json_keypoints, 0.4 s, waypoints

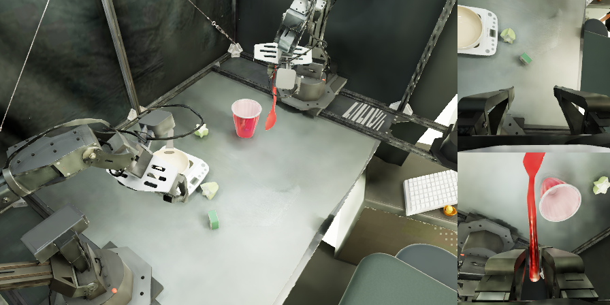R 0 -205 243, 32 -25 -92, 78 62 10, 10. L -60 281 241, -15 -48 -86, -96 -13 24, 54. Camera -383 514 751, 42 -55 -72, -79 -61 0
{"right": {"points": [-37.7, -175.0, 353.0, -11.5, -214.2, 241.6, 12.0, -195.6, 244.7]}, "left": {"points": [-41.9, 338.3, 344.9, -95.9, 275.8, 250.2, -24.2, 285.3, 232.4]}}

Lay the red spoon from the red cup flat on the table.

{"right": {"points": [-77.9, -183.8, 260.6, -91.3, -183.0, 140.9, -76.4, -169.7, 141.0]}, "left": {"points": [-41.8, 338.3, 344.6, -95.8, 275.8, 249.9, -24.1, 285.2, 232.1]}}
